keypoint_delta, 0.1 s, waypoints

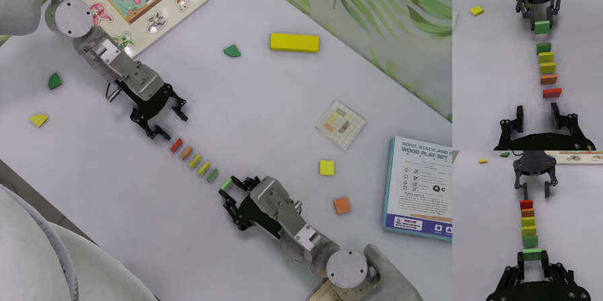R 12 965 149, -68 46 58, 66 1 76, 24. L -99 982 274, 60 63 -50, -65 0 -76, 40. Camera 1004, 0 98 22, 100 0 0

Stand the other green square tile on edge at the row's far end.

R501520498497480508487479498 L499500499498500497503500505
